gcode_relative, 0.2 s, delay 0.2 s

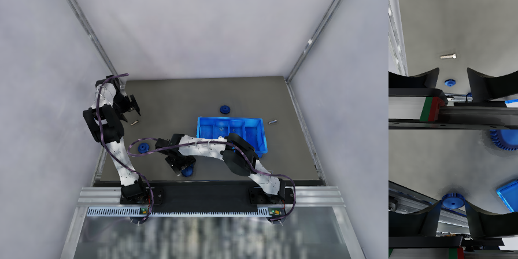R 126 96 26, 0 2 -100, 64 -77 -1, 61. L 428 413 69, 11 -4 -99, 46 -89 9, 75. Camera -103 19 855, 48 4 -87, 0 -100 -4

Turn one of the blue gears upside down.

T1 G91 G1 X0.0 Y0.4 Z0.3 A0.0 B0.0 C0.0 S20.6
T2 G91 G1 X2.7 Y2.7 Z-2.0 A0.3 B0.7 C0.7 S75.0
